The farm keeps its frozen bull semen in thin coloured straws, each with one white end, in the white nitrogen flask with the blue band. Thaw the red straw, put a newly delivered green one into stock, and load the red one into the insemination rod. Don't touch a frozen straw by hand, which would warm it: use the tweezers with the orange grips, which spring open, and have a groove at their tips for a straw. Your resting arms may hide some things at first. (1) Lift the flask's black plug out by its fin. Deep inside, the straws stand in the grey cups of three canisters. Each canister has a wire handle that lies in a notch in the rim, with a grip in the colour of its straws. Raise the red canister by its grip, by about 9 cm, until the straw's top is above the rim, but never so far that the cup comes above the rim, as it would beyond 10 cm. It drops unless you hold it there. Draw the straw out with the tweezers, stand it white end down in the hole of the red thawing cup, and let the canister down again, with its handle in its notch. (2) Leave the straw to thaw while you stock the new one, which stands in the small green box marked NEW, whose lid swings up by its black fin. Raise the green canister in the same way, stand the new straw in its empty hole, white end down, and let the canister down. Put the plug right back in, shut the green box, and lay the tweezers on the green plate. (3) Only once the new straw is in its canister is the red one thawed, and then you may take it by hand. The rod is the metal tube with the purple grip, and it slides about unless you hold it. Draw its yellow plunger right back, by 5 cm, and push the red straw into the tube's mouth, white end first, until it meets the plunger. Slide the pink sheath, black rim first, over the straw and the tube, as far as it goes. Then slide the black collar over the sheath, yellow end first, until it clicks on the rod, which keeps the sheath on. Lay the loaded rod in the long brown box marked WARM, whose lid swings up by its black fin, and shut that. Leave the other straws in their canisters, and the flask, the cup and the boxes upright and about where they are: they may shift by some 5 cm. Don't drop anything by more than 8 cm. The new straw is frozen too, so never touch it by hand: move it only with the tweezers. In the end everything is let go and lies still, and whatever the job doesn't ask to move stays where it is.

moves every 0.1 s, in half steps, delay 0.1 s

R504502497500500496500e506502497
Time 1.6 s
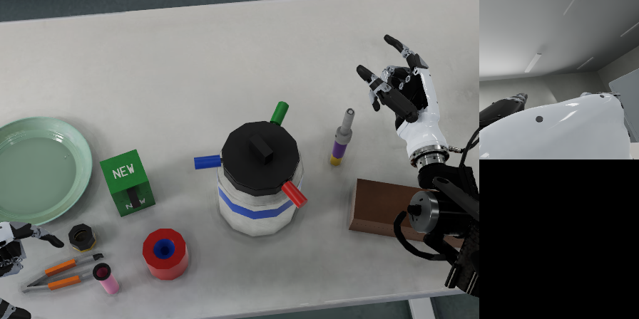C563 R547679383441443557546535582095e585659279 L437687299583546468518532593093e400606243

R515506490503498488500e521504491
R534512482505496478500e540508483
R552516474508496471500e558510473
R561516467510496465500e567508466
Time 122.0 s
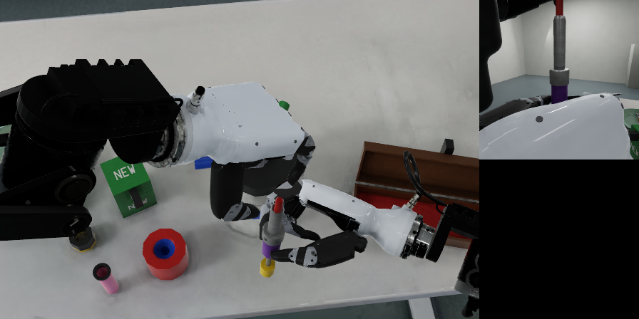C563 R507667306412490454454500589017e617643274 L504637307528592472572499570043e416588261

L418554510491468473500e430560435
L411556501491466475500e433554421
L408558491492464481500e444544414
L413556485494466485500e456530414
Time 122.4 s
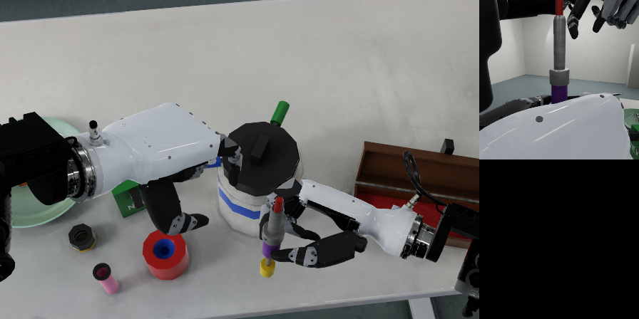C563 R507667306412490454454500589017e617643274 L490646309550584477555490583043e404598249

L424548480493470489500e469516422
L440536480495478493500e482508437
L461524487496486498500e491502461
L483512494498494500500e496500483
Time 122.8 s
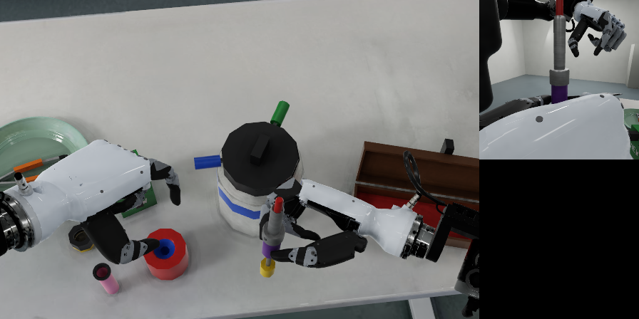C563 R507667306412490454454500589017e617643274 L477654306559579485538489592043e398601236

L496502498
hold
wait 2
L500502502498498498500e500502500
L501510506495496489500e500510504
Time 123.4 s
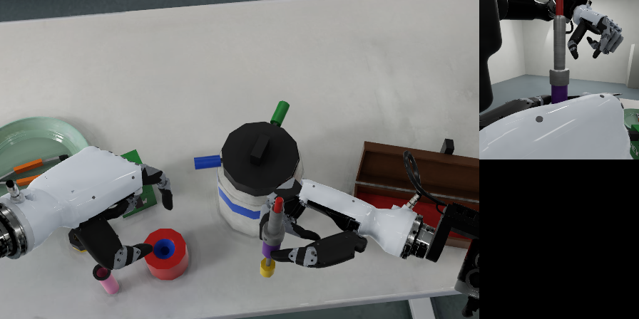C563 R507667306412490454454500589017e617643274 L476655305559579485537490592043e398602234

L502520514492492481500e499520508
L498534520489486472500e499532510
L491548523486480466500e497544508
L481566524484476464500e497554506
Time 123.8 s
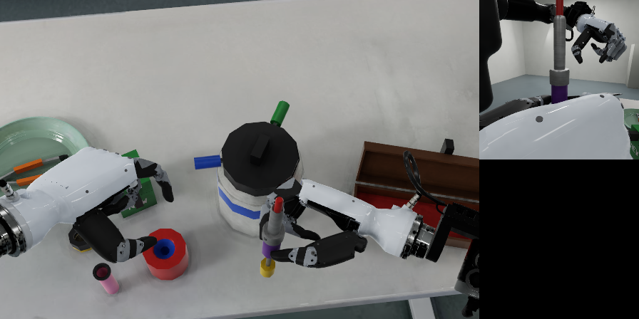C563 R507667306412490454454500589017e617643274 L476658309572568487528488595043e397606235

L467580524484470464500e500562500
L453592518486464464500e501568490
L438606508486460468500e502572480
L428618493487460474500e505570472
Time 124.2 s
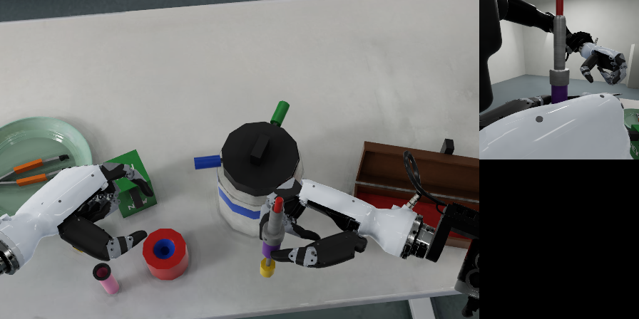C563 R507667306412490454454500589017e617643274 L468672315588547501504491599043e397618234

L422622478488458482500e506566465
L422620464489460489500e509560459
L425610452491464493500e509550457
L436594448490470497500e509540459
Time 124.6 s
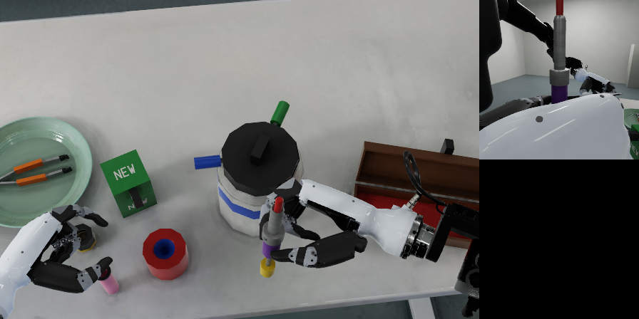C563 R507667306412490454454500589017e617643274 L452693312589537525475497597043e398630228

L451570454492478499500e508528465
L472544466494486499500e505516478
L490520485498494500500e503508490
L499506496
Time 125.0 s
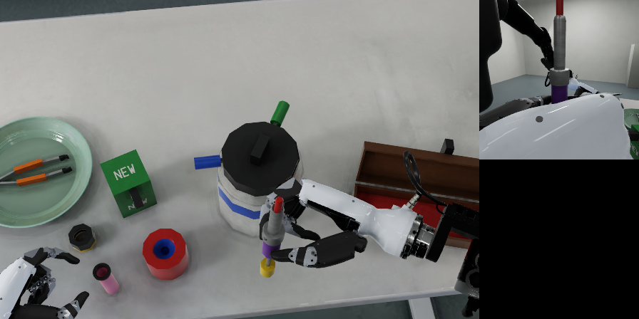C563 R507667306412490454454500589017e617643274 L444705304586538535462501592043e400635222

hold
hold
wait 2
R501496504505504505490 L508506503
R505490509511508509490 L515512506
